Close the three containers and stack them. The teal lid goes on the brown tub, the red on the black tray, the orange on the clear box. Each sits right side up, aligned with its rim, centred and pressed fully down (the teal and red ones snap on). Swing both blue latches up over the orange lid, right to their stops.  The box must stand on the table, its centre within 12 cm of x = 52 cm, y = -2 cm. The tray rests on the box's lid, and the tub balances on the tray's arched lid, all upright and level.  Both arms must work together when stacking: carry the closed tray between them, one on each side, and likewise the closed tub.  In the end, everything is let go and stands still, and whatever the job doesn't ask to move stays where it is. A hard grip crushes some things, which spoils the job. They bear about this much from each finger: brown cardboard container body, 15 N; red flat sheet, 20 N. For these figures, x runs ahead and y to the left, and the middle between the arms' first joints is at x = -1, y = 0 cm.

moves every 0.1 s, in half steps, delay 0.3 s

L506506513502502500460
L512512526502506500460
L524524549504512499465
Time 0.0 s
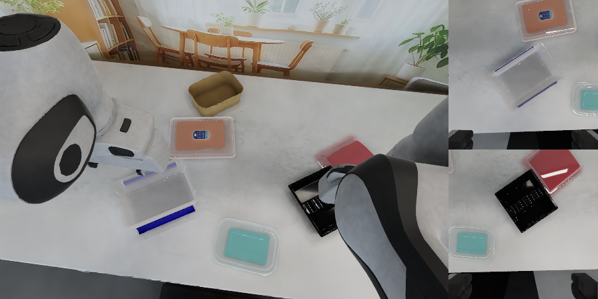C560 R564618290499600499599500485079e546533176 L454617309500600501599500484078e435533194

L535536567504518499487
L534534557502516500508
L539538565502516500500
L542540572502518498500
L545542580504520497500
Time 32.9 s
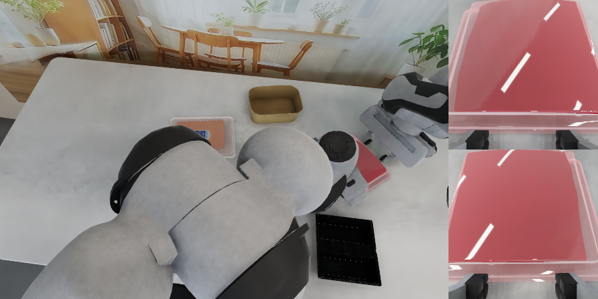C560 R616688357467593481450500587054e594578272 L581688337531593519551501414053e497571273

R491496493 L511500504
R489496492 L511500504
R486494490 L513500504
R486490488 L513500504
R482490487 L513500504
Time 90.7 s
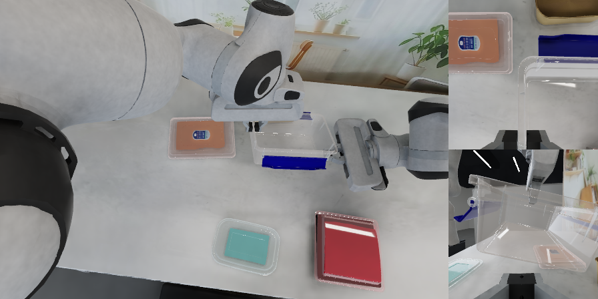C560 R568663340400508498499501600000e604572260 L520643347499599484600502503007e453539270

R486488454 L508498499489504496494
R491490467 L508498499491504495494
R492490473 L506498499495502497494
R493492479
R493492481
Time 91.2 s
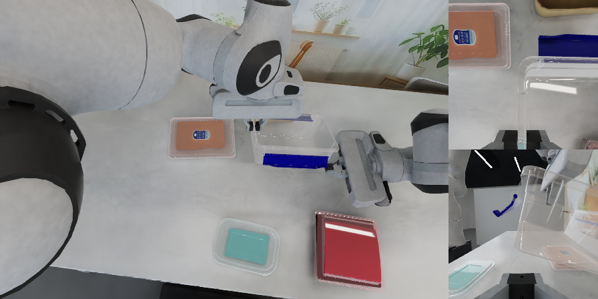C560 R566662330400508498498501600000e604566255 L520643347500597478600501503007e453542273

R493492481
R493492483
R495492483
R496492488
R497494494
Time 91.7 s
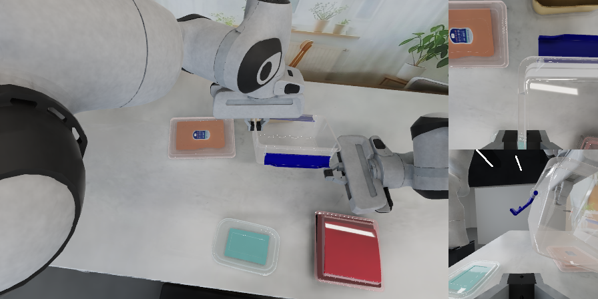C560 R565661326400509498498501600000e602563254 L521643347501597476600500502007e453542274

R498494498
R498496502
R501496504
R501496504
R501496504
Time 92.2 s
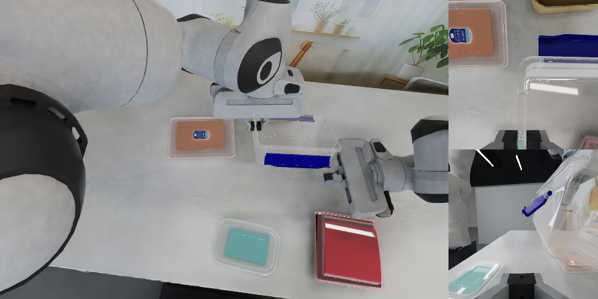C560 R564661323400510497498501600000e602561253 L521643347501597476600500502007e453542274

R501496504
R499496504
R499496504
R499498504
hold
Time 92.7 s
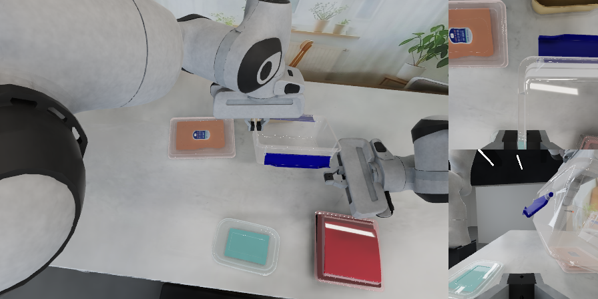C560 R565660323401510498498500600000e602561252 L521643347501597476600500502007e453542274

hold
hold
R494494501
R488490502498502500500
R484486503
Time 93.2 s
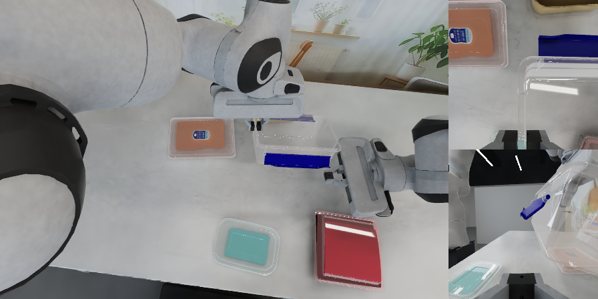C560 R564660324400509499499500600000e602561252 L521643347501597476600500502007e453542274

R480482501500502500500
R478480502
R478480502500502498500
R478480502
R478478503500504500500
R478476503
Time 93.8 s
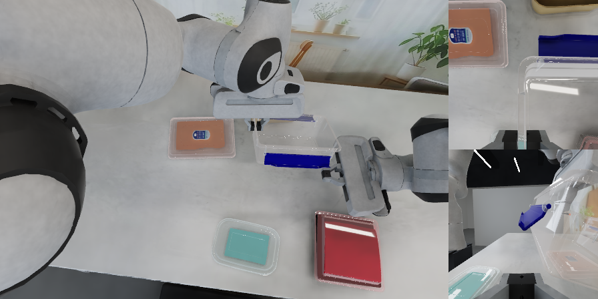C560 R562658324400508500500500600000e601559252 L521643347501597476600500502007e453542274

R478474503
R482470503
R486468504
R489468498 L501502496
R491470491 L501502496
